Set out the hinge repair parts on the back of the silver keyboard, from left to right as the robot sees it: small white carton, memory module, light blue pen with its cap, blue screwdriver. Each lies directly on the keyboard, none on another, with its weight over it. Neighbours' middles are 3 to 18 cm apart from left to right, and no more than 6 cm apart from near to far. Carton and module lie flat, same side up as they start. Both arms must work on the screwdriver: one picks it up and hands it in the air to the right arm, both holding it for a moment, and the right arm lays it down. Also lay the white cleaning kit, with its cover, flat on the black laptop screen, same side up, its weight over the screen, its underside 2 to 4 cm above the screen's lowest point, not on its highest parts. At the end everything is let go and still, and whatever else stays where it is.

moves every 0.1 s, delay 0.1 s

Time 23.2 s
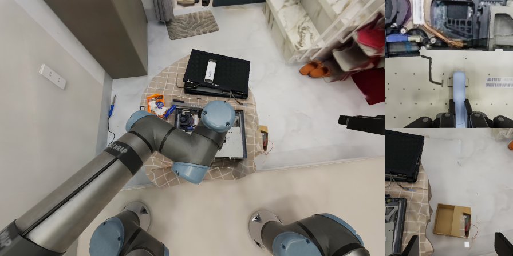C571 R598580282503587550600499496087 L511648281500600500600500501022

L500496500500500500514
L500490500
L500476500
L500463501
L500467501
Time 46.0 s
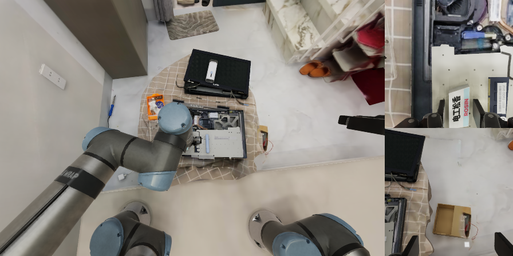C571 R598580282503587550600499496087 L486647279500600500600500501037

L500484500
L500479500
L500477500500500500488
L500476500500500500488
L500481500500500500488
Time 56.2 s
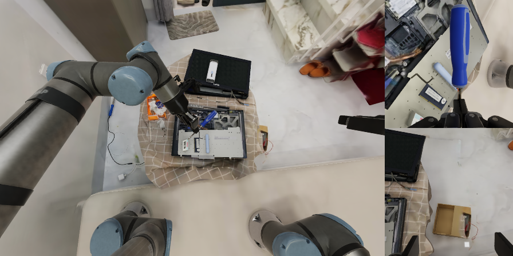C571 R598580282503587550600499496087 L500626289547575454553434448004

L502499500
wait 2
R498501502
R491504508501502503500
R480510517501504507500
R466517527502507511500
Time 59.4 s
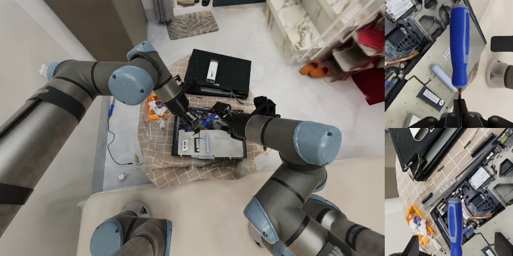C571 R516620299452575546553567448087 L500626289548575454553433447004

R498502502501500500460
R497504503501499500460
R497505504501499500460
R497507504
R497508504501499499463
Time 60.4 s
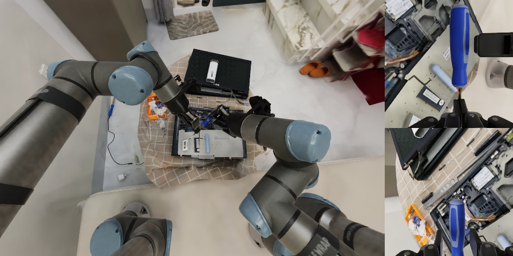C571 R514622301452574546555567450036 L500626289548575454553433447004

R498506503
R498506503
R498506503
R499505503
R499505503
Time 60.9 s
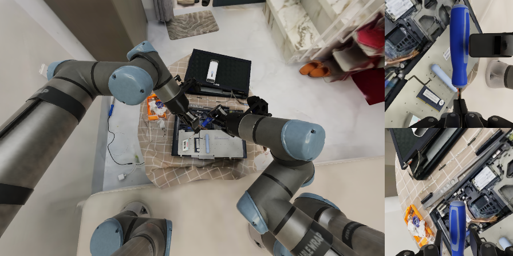C571 R513623302452574546555567450036 L500626289548575454553433447004

R499504502
R499504502
R499504502
R499504502
R499504502
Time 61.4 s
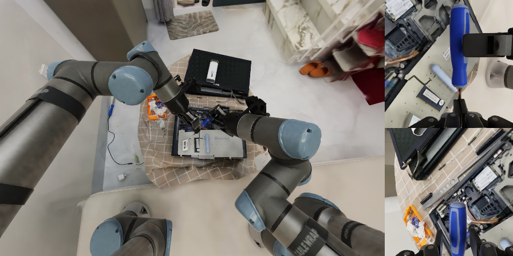C571 R512625303452574546555567450036 L500626289548575454553433447004

R499504502
R499504502
R499504502
R500503502500500500464
R500503501500500500464
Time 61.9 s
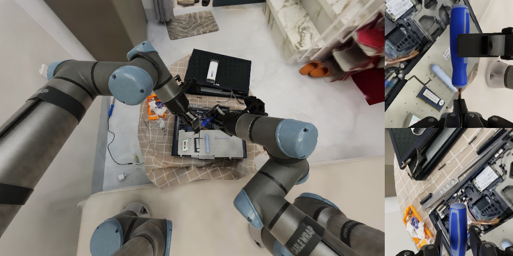C571 R512625303452574546555567450036 L500626289548575454553433447004

R500502501500500500464
hold
R500501501500500500478
R501501501500500500479
R501501500500500500479
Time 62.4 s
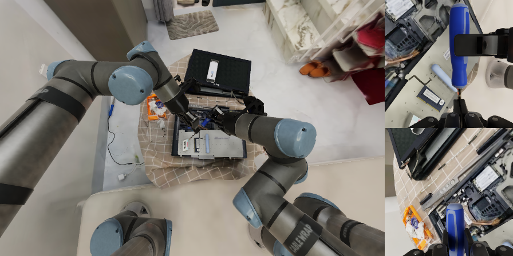C571 R512626303452574546555567450021 L500626289548575454553433447004

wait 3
L500499500500500500537
L500499500500500500537
L500499500500500500537
L499498500500500500537
L497495503500500500524
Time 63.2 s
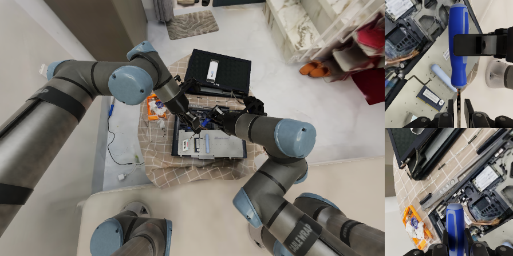C571 R512626303452574546555567450021 L500626289548574453553433448025

L495492505500500500508
L493483507500500500540
L491476508500500500540
L491459509500500500540
L491445509500500501540
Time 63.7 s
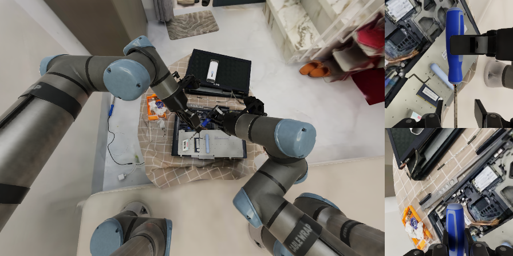C571 R512626303452574546555567450021 L499622290548574453553433448048

L493452507500500501533
L495464504500500501517
L496479502500500500507
L497489501500500500507
L498495501
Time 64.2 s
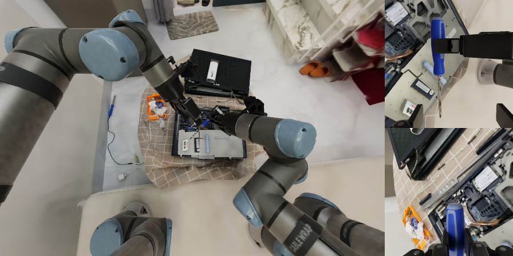C571 R512626303452574546555567450021 L497610292548574453553433448087

L499498501
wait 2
R500501500500500499490
R503506499497501497490
R507512496493502494490
R511519493489503491490
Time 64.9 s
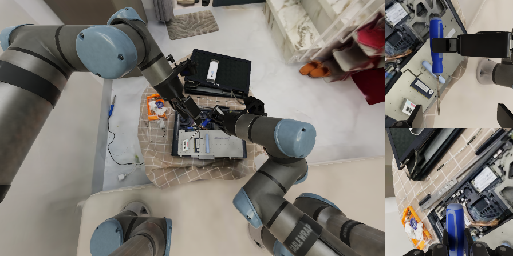C571 R513627303453575546556566449021 L497609292548574453553433448088

R517526488484505488490
R524530483481506485490
R530533478478508483490
R536532473476508481490
R541530468474509479490
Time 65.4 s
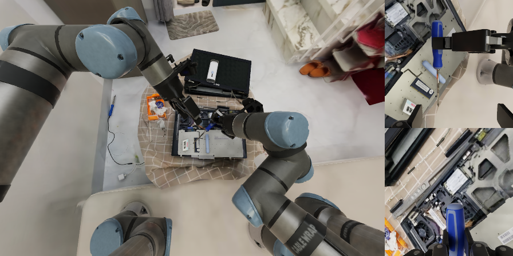C571 R519636299467588533560547435021 L497609292548574453553433448088

R544526465474509478490
R545521463475509479490
R544515463477508480490
R541510465480507482490
R535506469483506485490
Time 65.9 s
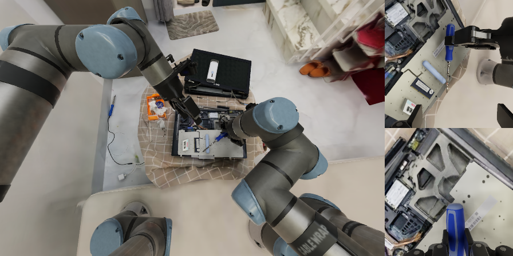C571 R532643288489599510561515422021 L497609292548575453553433448088

R526503476488505488490
R517501484492503492490
R510500491496502495490
R505499495498501498490
R502499498
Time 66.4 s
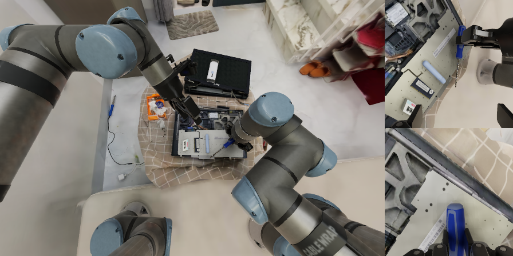C571 R538644282499600500558501419021 L497610292548574453553433448088

hold
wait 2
R500504500
R500508500
R500512500
R500516499
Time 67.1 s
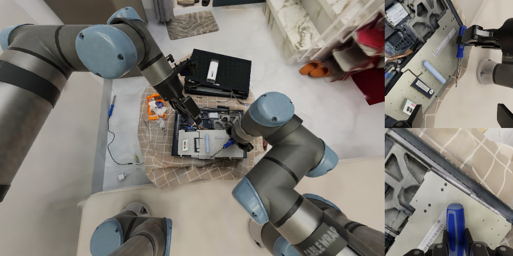C571 R538644282499600501558501419020 L497610292548574453553433448088

R500515499
R500513499
R500510499
R500507499
R501505499499500500519
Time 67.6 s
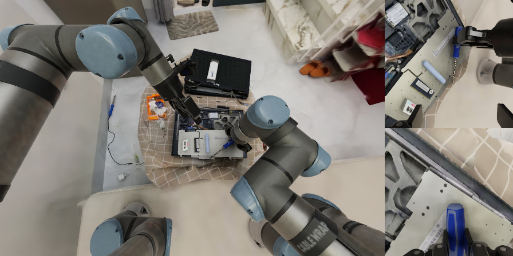C571 R538647282499600501558501419020 L497610292548574453553433448088

R501504499499500500519
R501503499499500499519
R501503500500500499519
R500496500500500499511
R500490500
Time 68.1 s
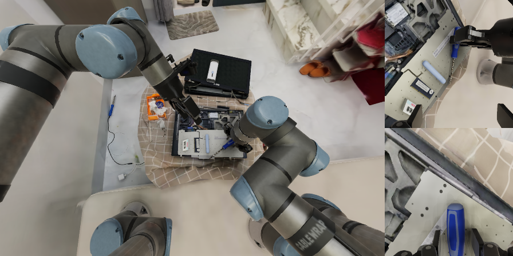C571 R538648282499600500558500419039 L497610292548574453553433448088

R500472500
R500454500
R500441500500500500540
R500432499500500500540
R500446499500500500540
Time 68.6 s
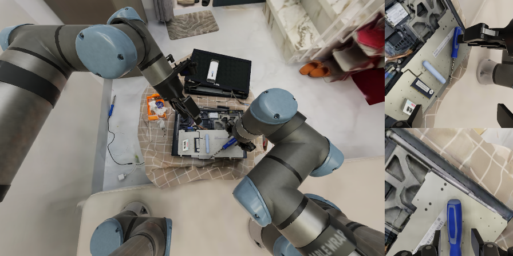C571 R538637282500600500558500419040 L497610292548574453553433448088

R500462499500500500540
R500478499500500500533
R500489500500500500518
R500496500500500500508
R500501500500500500507
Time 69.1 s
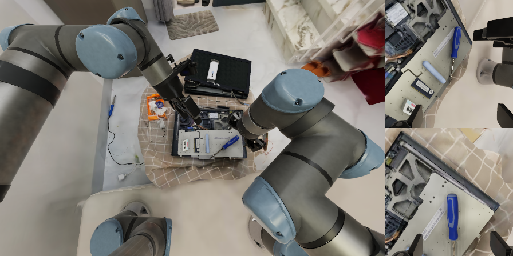C571 R538626282500600500558500419086 L497610292548574453553433448088

R500503500
R500505500
R500505500
R499506500
R499506500
R499506500
R499506500
R500506500
R500506501
R500506500
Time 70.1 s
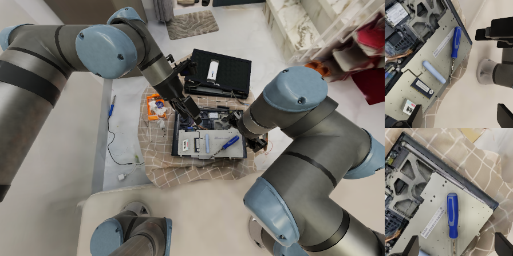C571 R538626282499600500558501419087 L497610292548574453553433448088

R500505500
R501504500
R501504500
R501504500
R501504500
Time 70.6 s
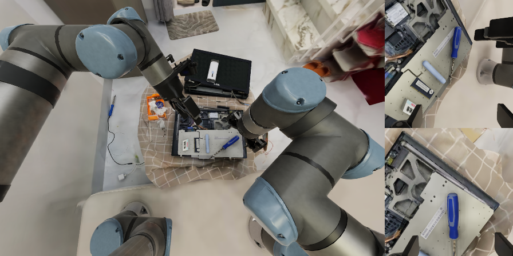C571 R538626282499600500558501419087 L497610292548574453553433448088

R501503500
R501503500
R500503500
R500503500
R500502500
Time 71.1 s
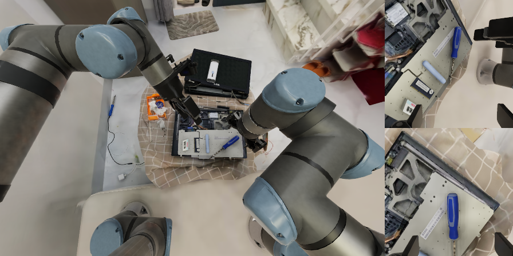C571 R538627282500600500558500419087 L497610292548574453553433448088

R500502500
R501502500
R501502500
R501502500
R500502500
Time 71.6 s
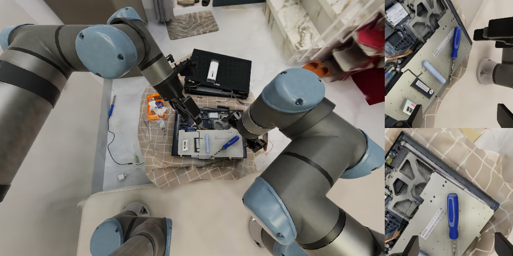C571 R538627282500600500558500419087 L497610292548574453553433448088

done
